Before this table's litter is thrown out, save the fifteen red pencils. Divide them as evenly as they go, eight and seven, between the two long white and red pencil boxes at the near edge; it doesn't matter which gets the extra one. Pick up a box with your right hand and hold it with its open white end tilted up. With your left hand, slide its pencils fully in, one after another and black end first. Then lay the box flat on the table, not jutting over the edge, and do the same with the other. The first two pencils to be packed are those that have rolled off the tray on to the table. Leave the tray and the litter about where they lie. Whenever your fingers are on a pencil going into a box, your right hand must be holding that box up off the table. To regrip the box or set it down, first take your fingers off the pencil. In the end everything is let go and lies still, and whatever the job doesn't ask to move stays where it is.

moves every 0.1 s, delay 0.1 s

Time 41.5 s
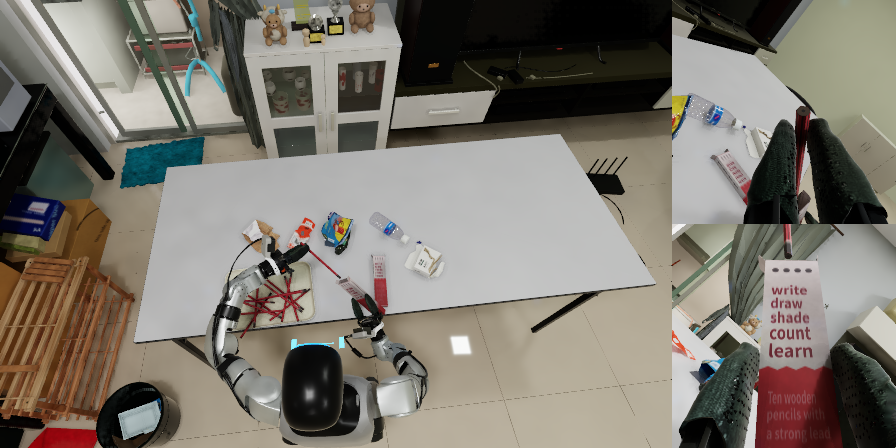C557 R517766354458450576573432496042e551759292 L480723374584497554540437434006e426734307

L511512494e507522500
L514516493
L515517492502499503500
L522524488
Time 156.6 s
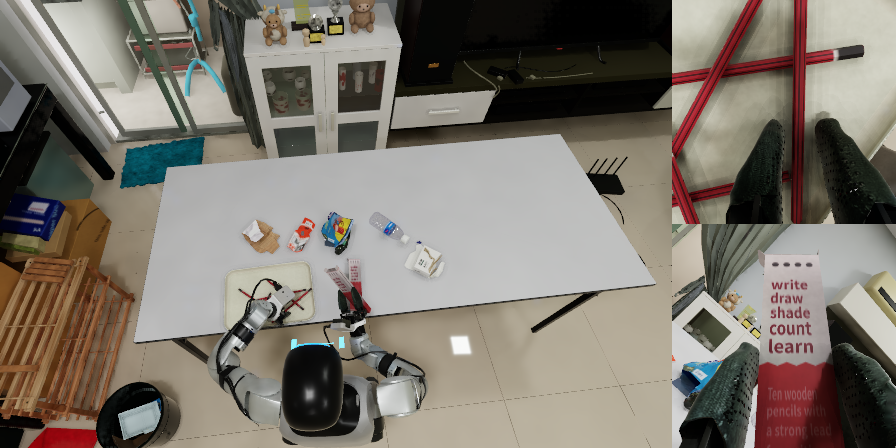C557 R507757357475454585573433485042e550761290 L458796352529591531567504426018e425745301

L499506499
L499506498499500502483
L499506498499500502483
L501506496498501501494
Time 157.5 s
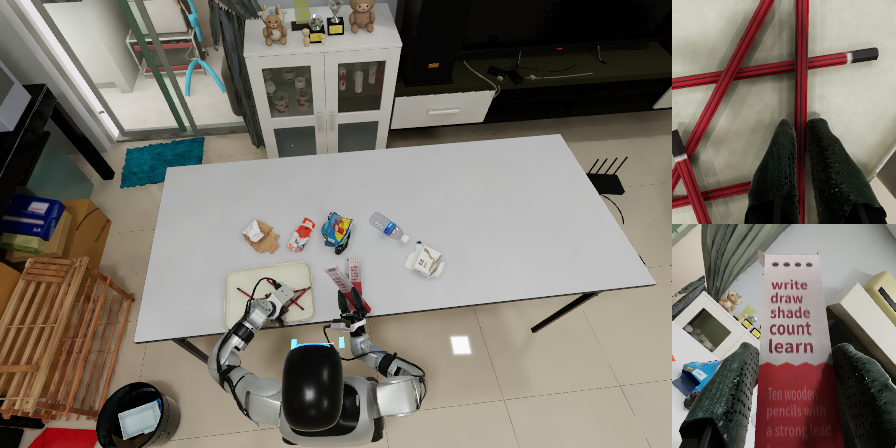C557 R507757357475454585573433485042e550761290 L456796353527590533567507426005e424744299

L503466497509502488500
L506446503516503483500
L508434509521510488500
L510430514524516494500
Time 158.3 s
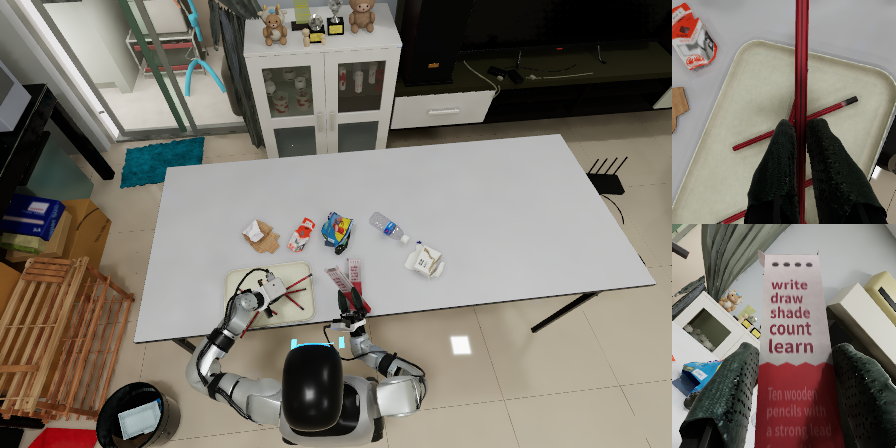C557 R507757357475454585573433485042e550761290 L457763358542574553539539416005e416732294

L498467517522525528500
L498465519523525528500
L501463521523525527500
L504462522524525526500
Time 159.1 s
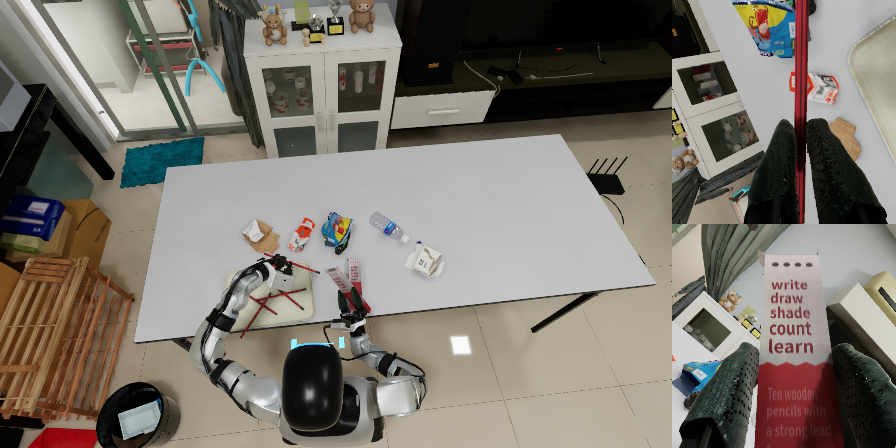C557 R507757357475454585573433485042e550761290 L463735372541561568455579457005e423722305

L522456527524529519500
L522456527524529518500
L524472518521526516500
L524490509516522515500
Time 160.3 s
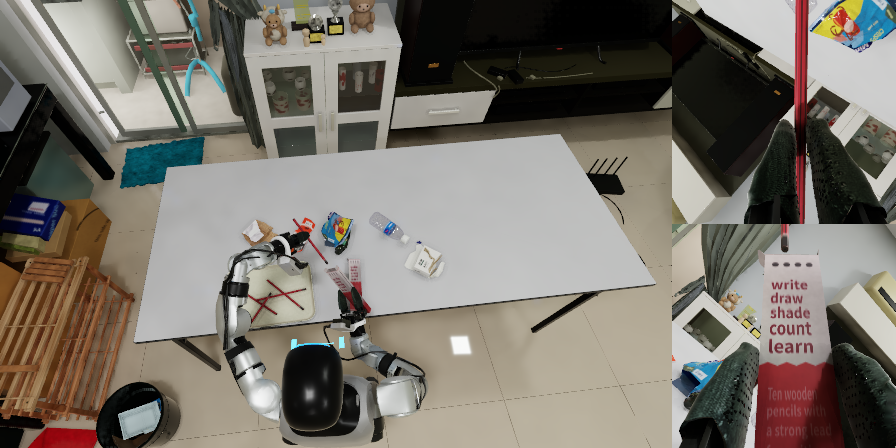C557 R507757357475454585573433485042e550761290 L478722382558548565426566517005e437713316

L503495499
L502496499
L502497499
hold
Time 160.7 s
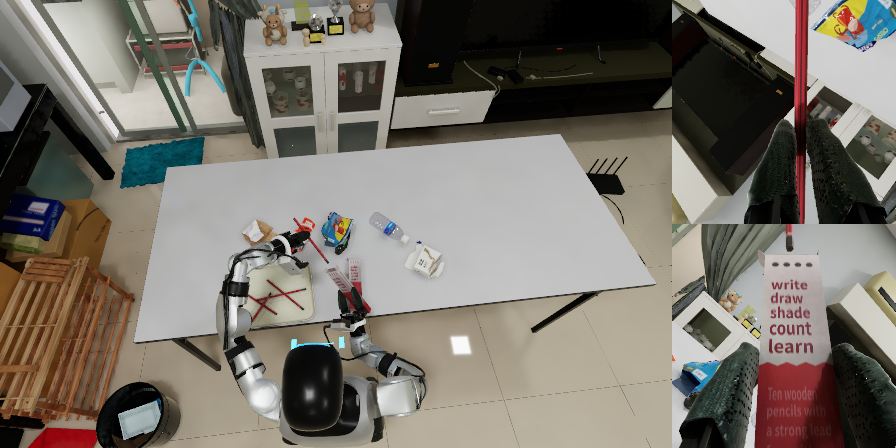C557 R507757357475454585573433485042e550761290 L478721382559547565427566518005e437712316

hold
hold
hold
L499504496501499500500
L499507491
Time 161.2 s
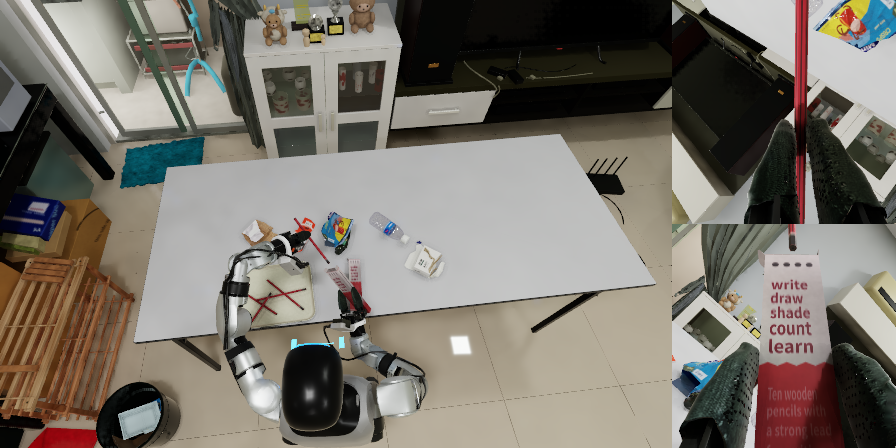C557 R507757357475454585573433485042e550761290 L478721381559547566427566518005e436713315

L503507490
L507504492
L508507494
L508511494
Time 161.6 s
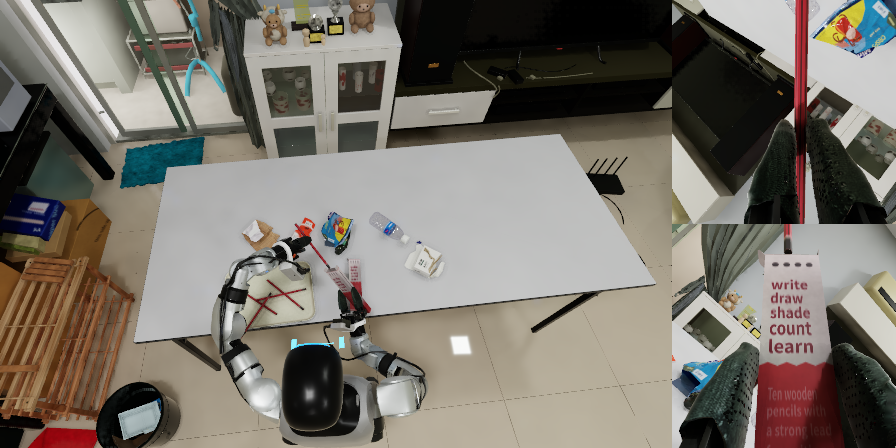C557 R507757357475454585573433485042e550761290 L479724379559547566427566518005e433716314

L512515491
L515517489
L518522486
L520524485
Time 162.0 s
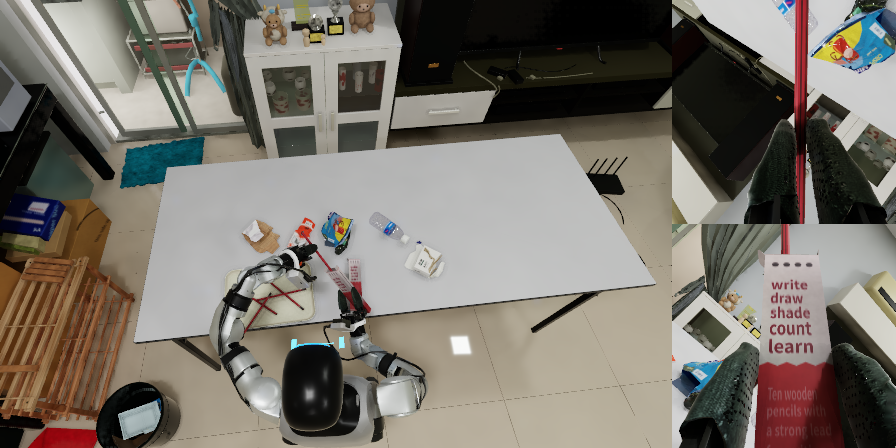C557 R507757357475454585573433485042e550761290 L485732374559548565427566518005e431723313

L520525485503498499500
L519525485503498499500
L515518488503498499500
L509512493
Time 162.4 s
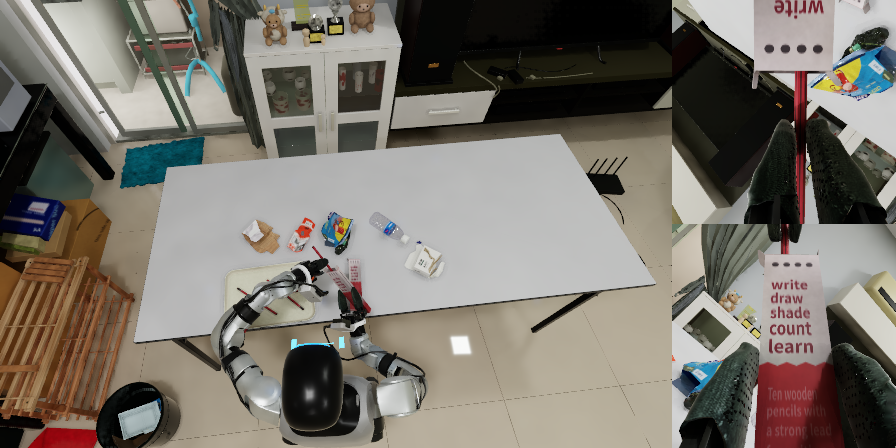C557 R507757357475454585573433485042e550761290 L492741369560547565428567518005e430729312

L503505498502499501529
L500503500501499501529
L499502501501499501518
hold
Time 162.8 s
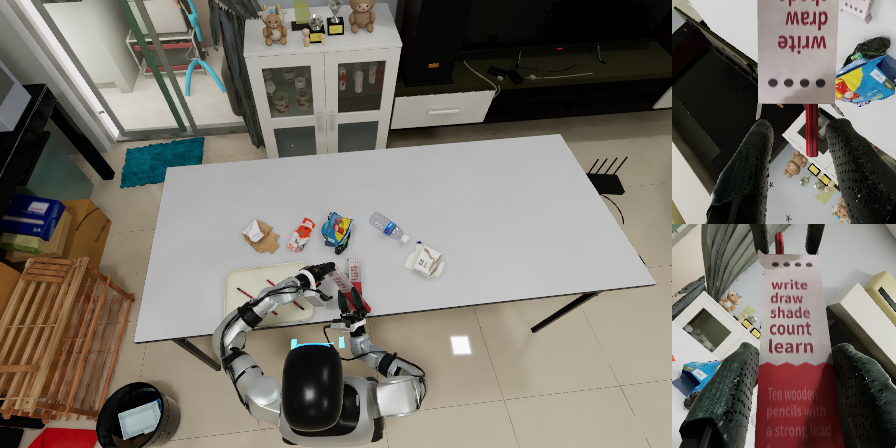C557 R507757357475454585573433485042e550761290 L494743368559546566428567518033e430731312

L498501501
L498501501
L498501501
L490495496500498500500
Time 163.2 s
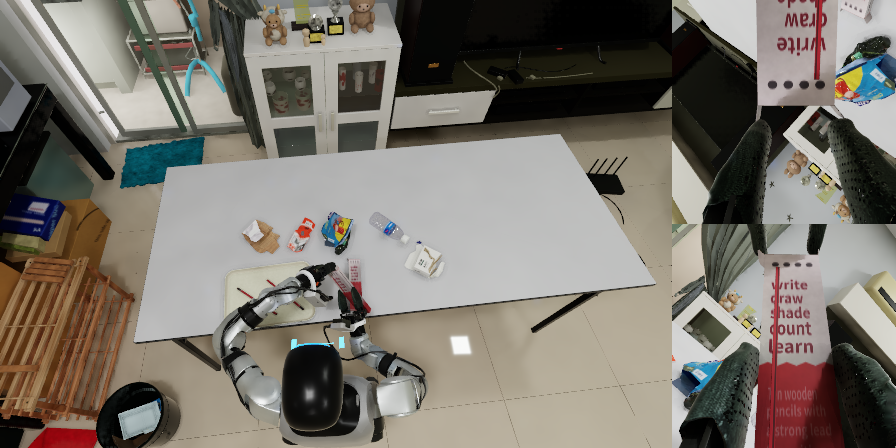C557 R507757357475454585573433485042e550761290 L494743368559546566427566518034e429731311

L483491490499498499500
L471498481492489491500
L464508475485480484500
L461517474481473478500
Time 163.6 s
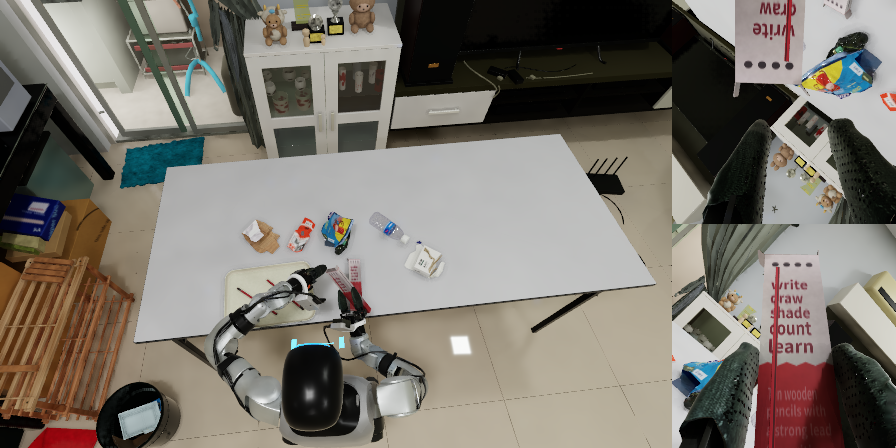C557 R507757357475454585573433485042e550761290 L485744364554548569429570507034e424732306

L463518476480471477500
L462521478480470476500
L461521479480469477500
L460522479481469477500
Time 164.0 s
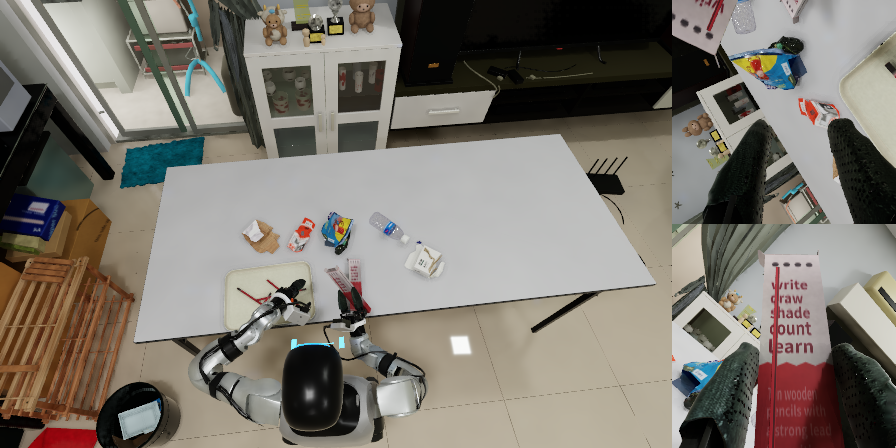C557 R507757357475454585573433485042e550761290 L471753354540555573454581464034e417735293

L461522479481469477500
L460523480481469478500
L460522481481469478500
L459522481481469478500
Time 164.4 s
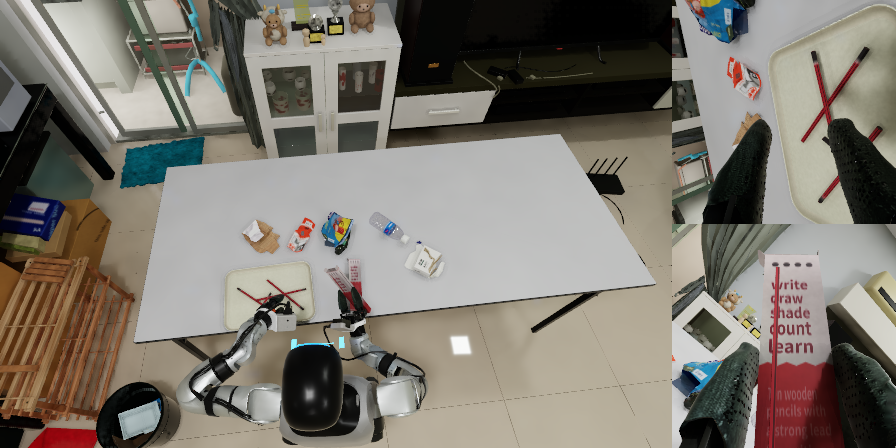C557 R507757357475454585573433485042e550761290 L455765344526567569503571430034e413736279

L459521482482468479500
L457520484482468479500
L456523482481468480500
L455527480480469480500
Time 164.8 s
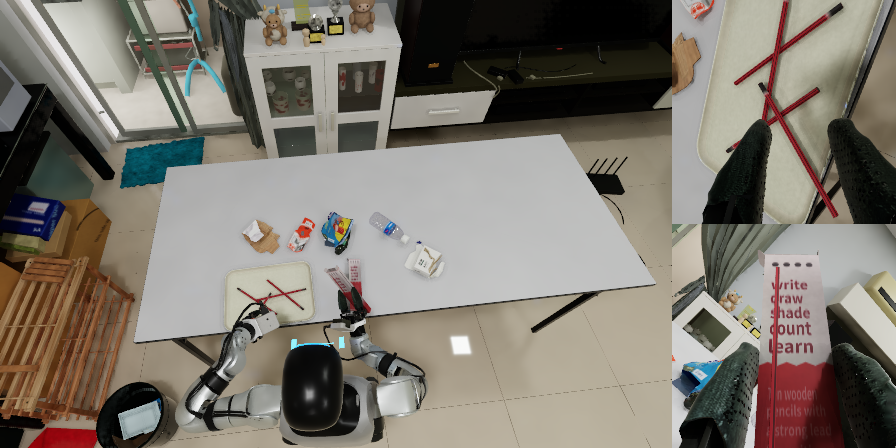C557 R507757357475454585573433485042e550761290 L443773338521576562543550425034e414739270

L456529478479469480500e503505485
L460527479480472481500e502501490
L465525480481474482500
L474519485486481486500
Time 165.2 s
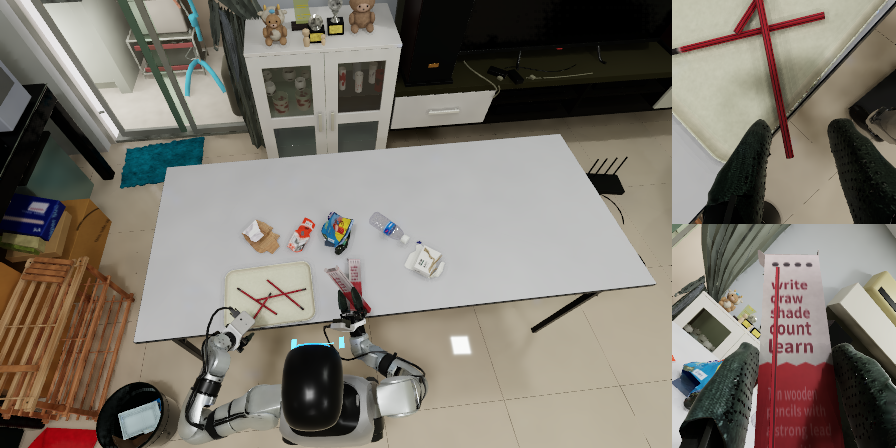C557 R507757357475454585573433485042e550761290 L429782331520584550577519439034e415742265

L481515487489486490500
L490508492494493495500
L496504495497497498500
L499502497
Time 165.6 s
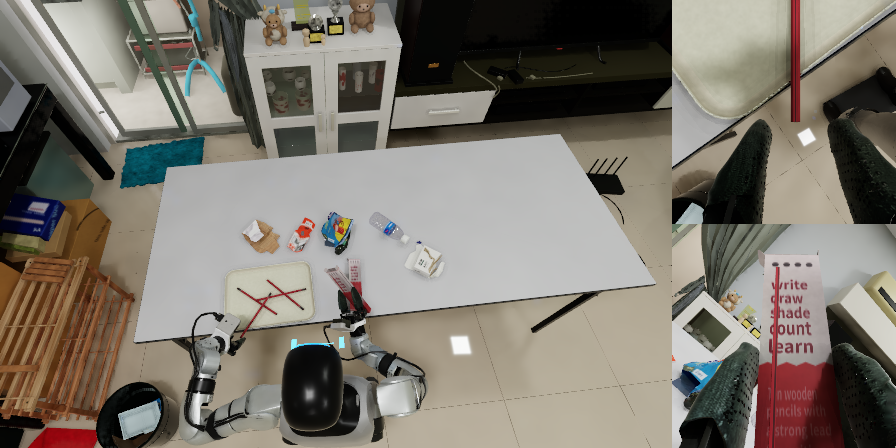C557 R507757357475454585573433485042e550761290 L422786328521587545587504451034e415743265

L500501498
L500502498
L500502498
L500502498
L500501498
hold
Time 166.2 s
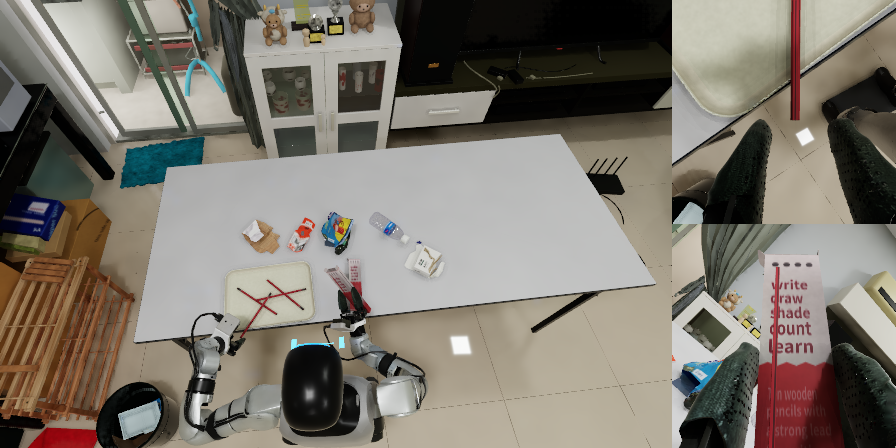C557 R507757357475454585573433485042e550761290 L422786328522587544587503451034e415743265

hold
hold
hold
L502507505500501501484
L504513511500501501484
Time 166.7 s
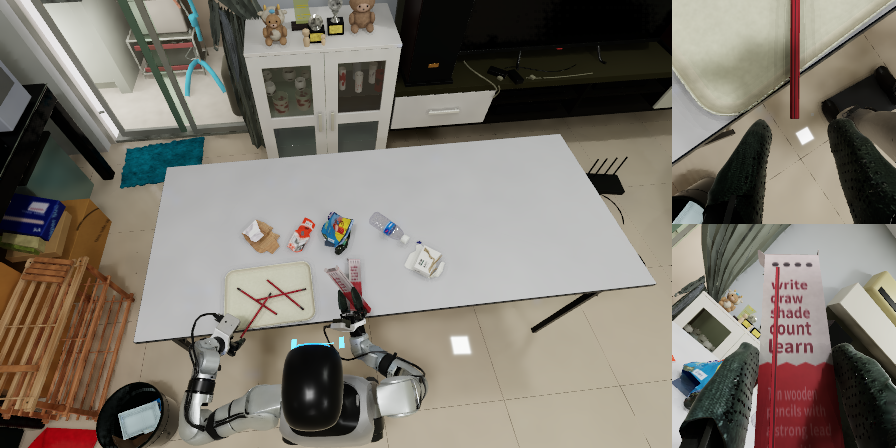C557 R507757357475454585573433485042e550761290 L423786328522587544587503451027e415743266

L505519514500501501491
L505523512
L503521508
L502517505
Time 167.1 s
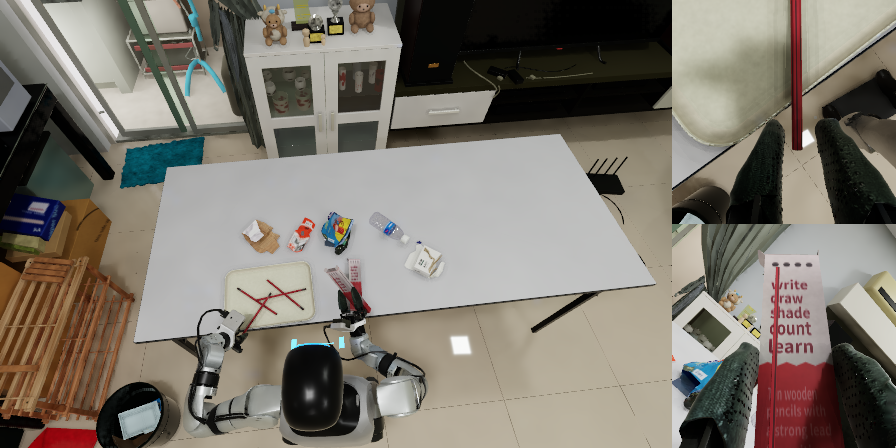C557 R507757357475454585573433485042e550761290 L425793333523587544586503450018e416746269

L500512502
L500508501
L500507499
L500507498
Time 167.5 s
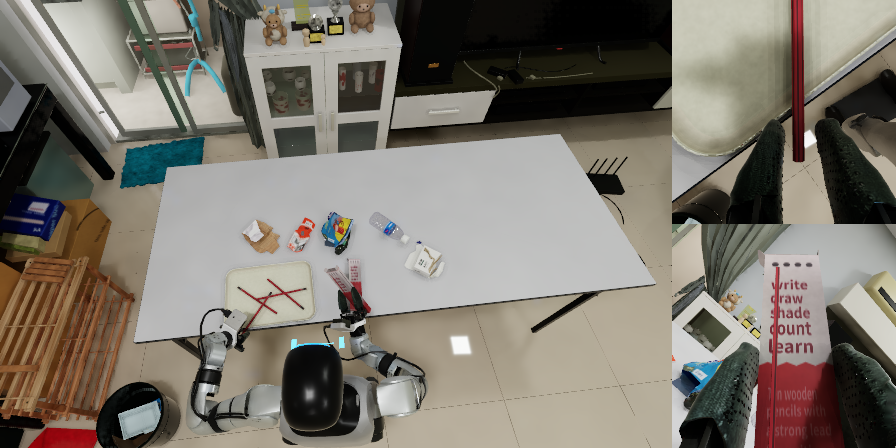C557 R507757357475454585573433485042e550761290 L425794334522587545586505449018e417747270

L500507497498499500483
L500506496498498500483
L501504497499499499494
L501503497499499500495
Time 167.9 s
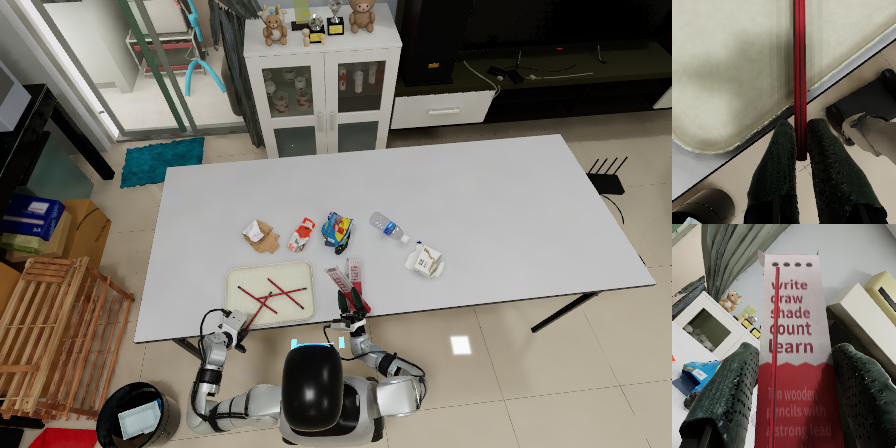C557 R507757357475454585573433485042e550761290 L425795334522587545586504450006e417747270

L501503497499500500495
L501503497
L500495498498500499506
L500487498
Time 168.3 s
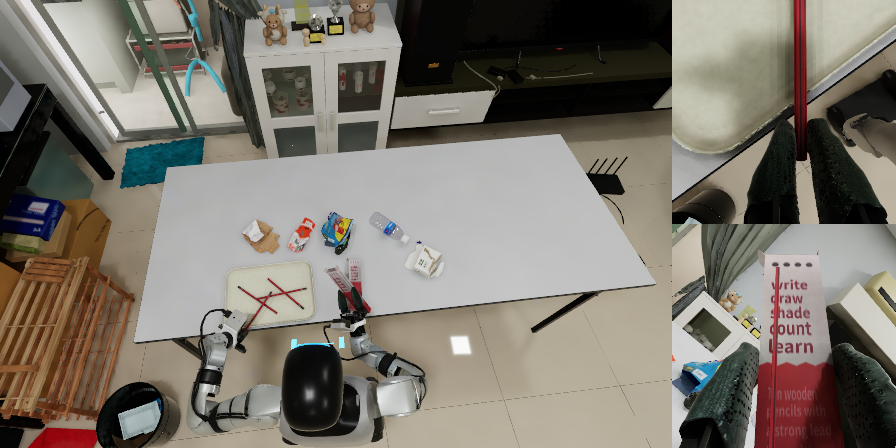C557 R507757357475454585573433485042e550761290 L425795334521587545586505450006e417747270

L508469504503506504500
L516452513510513509500
L526446521516523516500
L532447526520528519500
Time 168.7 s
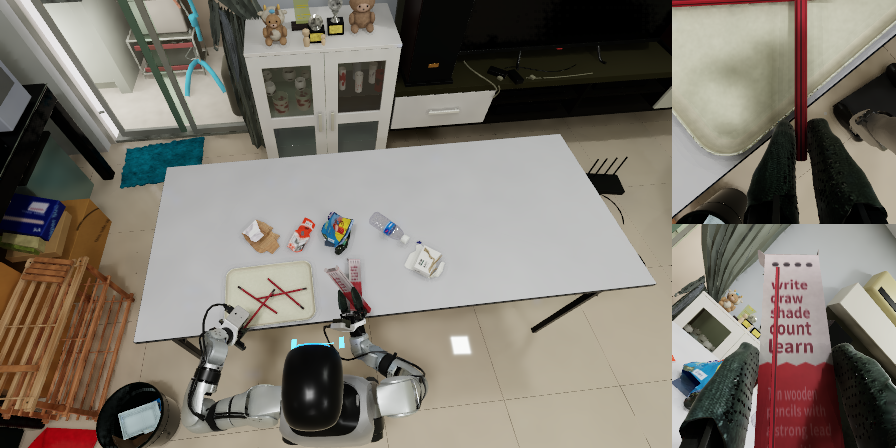C557 R507757357475454585573433485042e550760290 L428785336519586546580513442006e415743272

R504504499501497500490 L536450528522532522500
R509509498501495499490 L535453528522532523500
R516515497502492499490 L535454527522532523500
R519518496502489499490 L535456526521532523500
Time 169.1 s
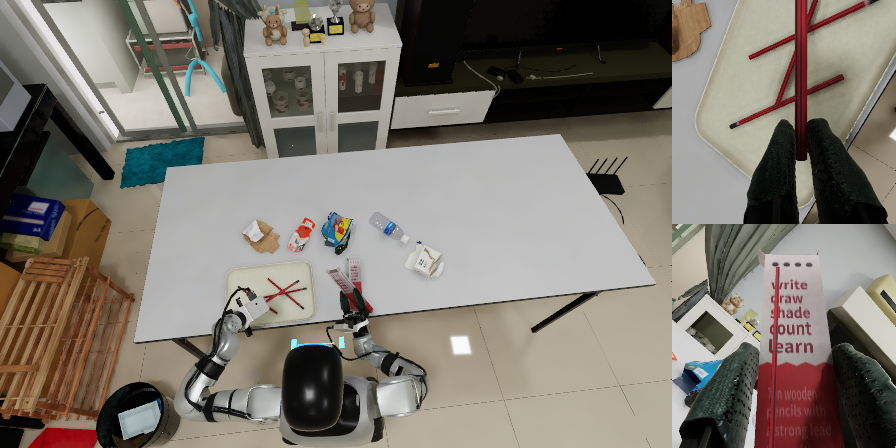C557 R510760357471453583573433487042e551759291 L441764347519576563541552425006e413734279

R520518496502489499490 L534457525521532524500
R519518496502490499490 L533459525520532524500
R514514497501492499490 L532462525519531525500
R511511497500495499490 L531461526519530525500
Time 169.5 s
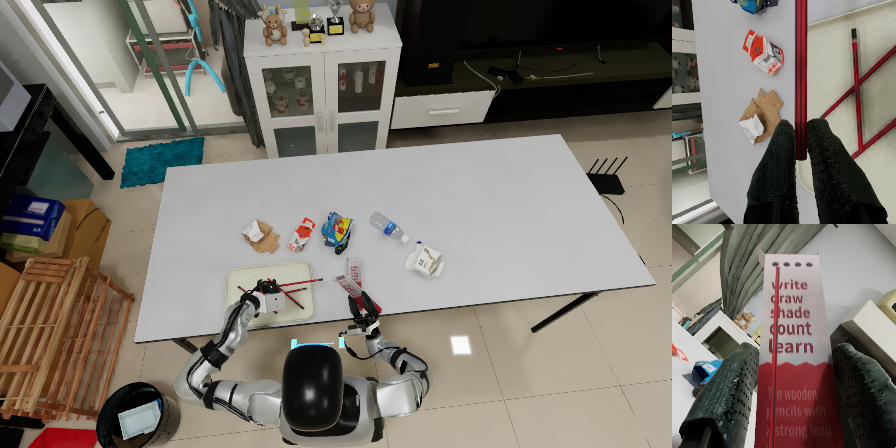C557 R516765356461450577574433494042e552758294 L454747357528563573494577436006e414729289

R506507498 L529460527520530526500
R503503499 L528459528520530526500
R502501500 L528457528521530525500
R501501500 L528457528521530525500
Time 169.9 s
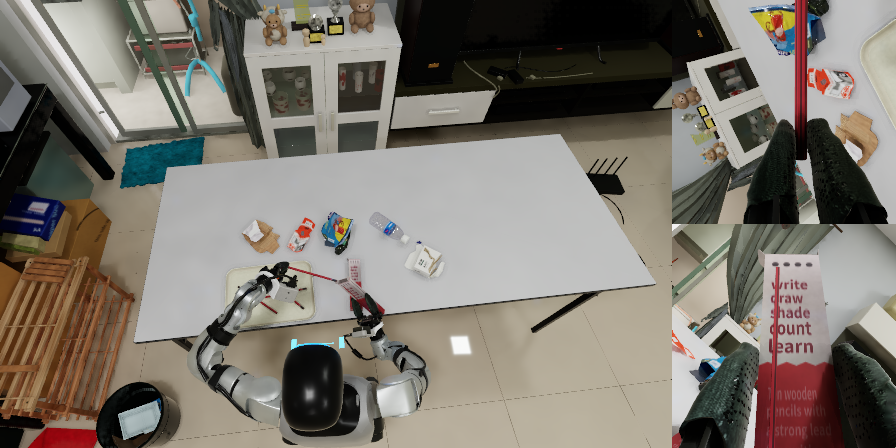C557 R517766355459450577574433496042e552757295 L466731366541553574451581469006e420726301

L528465524519527523500
L527472521517524521500
L522490511511516514500
L518503503506509508500
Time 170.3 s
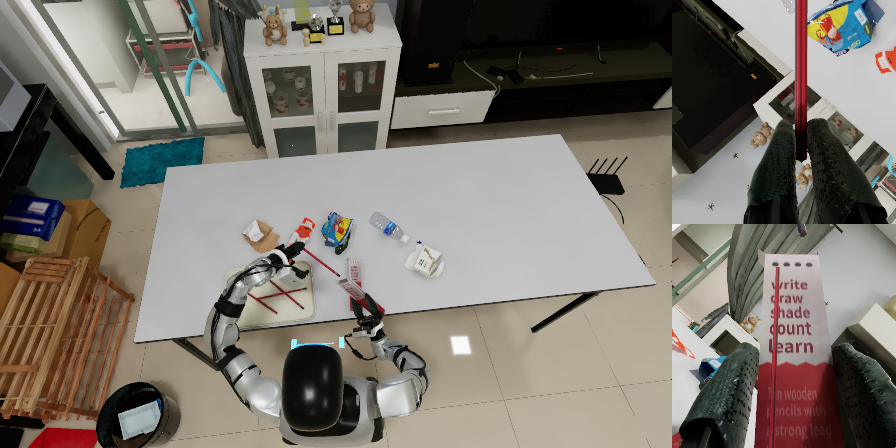C557 R517767355459451577574433496042e552757295 L476721374551549571428569504006e428720311

L511504499503504503500
L508497499
L505493499
L504493499
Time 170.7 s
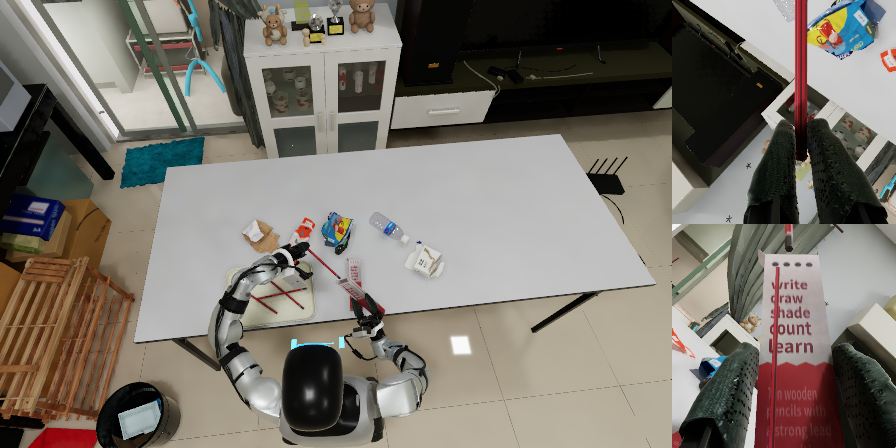C557 R517767355459451577574432496042e552757295 L478724374551551570426567506006e430720313

L504492499
L504493499
L503494500
L502496500
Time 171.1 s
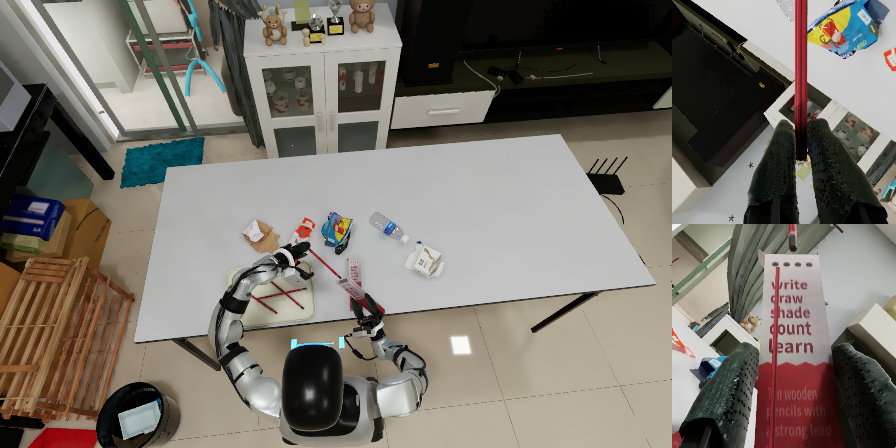C557 R517767355459451577574432496042e552757295 L478723374551550570426567507006e430720313

L501497500
hold
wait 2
L500501500500499499500
L499502500
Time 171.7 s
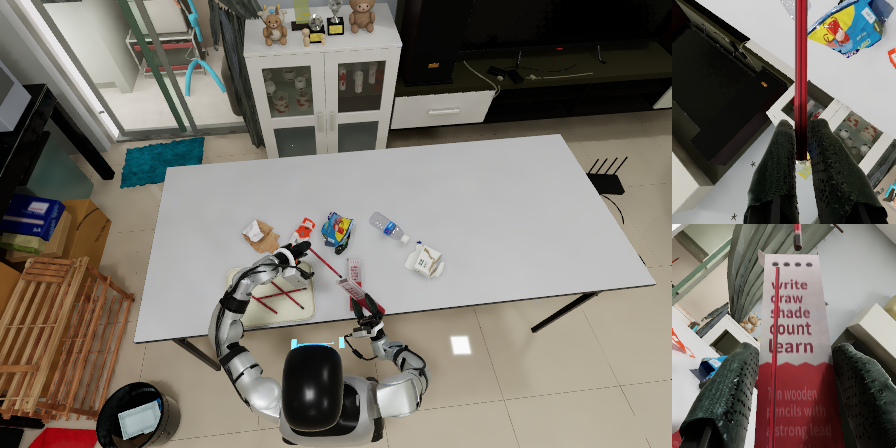C557 R517767355459451577574432496042e552757295 L479722374552549570426567508006e430720313

L501505499
L503506498
L507509496
L509510496
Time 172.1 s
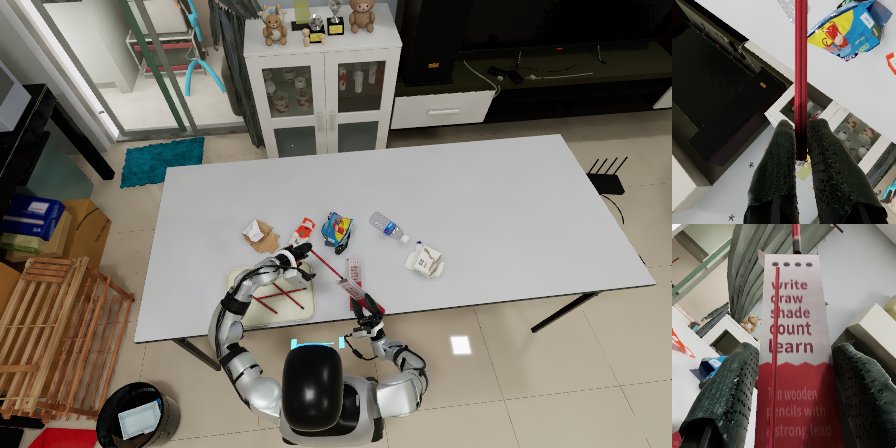C557 R517767355459451577574432496042e552757295 L480724373552549570427567507006e430721313

L513515494
L516518492
L521525488
L524529486
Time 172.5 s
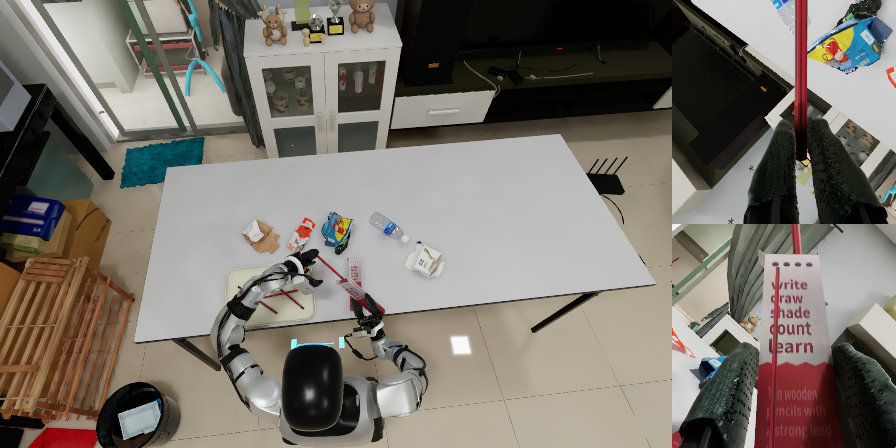C557 R517767355459451577574432496042e552757295 L486731370552549570427568507006e431727313

L525532486
L525532486
L525532487
L525532487
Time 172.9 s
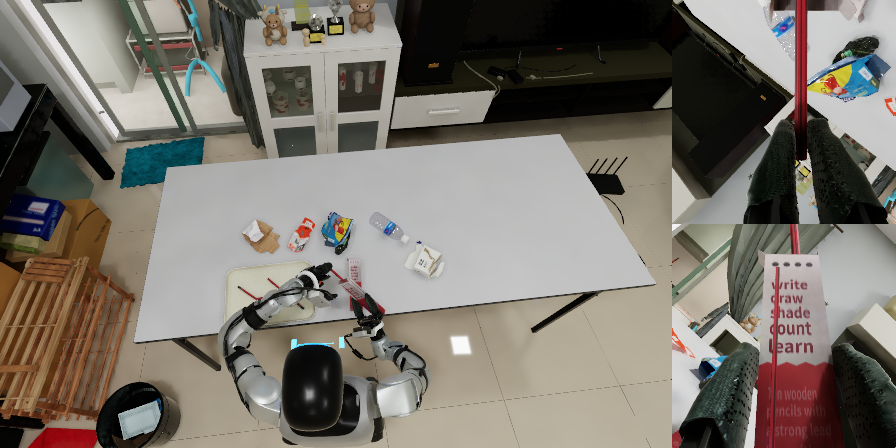C557 R517767355459451577574432496042e552757295 L496743365552549569427568507006e433735313

L518523491
L511515495
L504507498502499501529
L502504499501499500529
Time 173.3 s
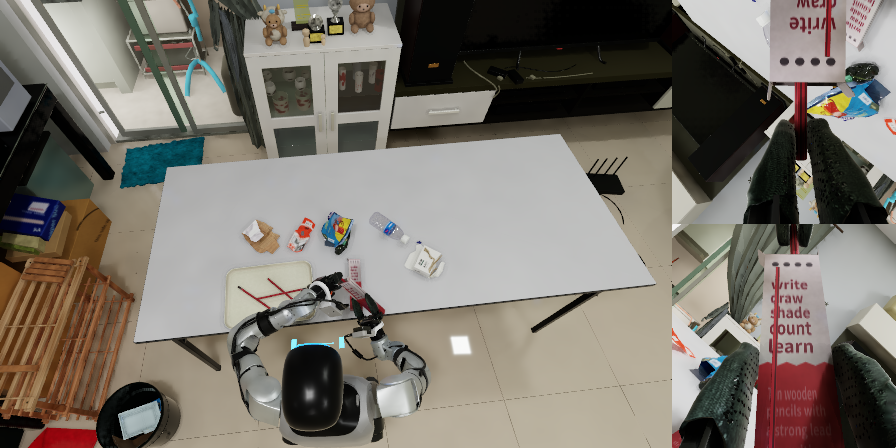C557 R517767355459451577574432496042e552757295 L502750363552549570427568507016e437740314

L500502499501500500518
L500502499
L499502499
L500501499
